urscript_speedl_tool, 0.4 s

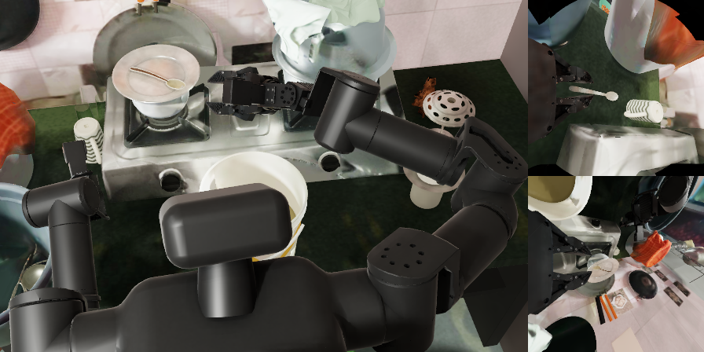R -98 866 939, -70 47 53, 8 -70 71, 40. L -442 1185 888, -36 78 51, 91 17 39, 31. Camera 1227, 0 77 63, 100 0 0

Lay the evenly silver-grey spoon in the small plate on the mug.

speedl(in_tool([-0.091, -0.155, -0.133, -0.02, 0.24, -0.55]), a=5) # right
rq_move(160) # right
speedl(in_tool([0.001, 0.004, -0.003, 0.00, 0.01, 0.00]), a=5) # left
rq_move(179) # left
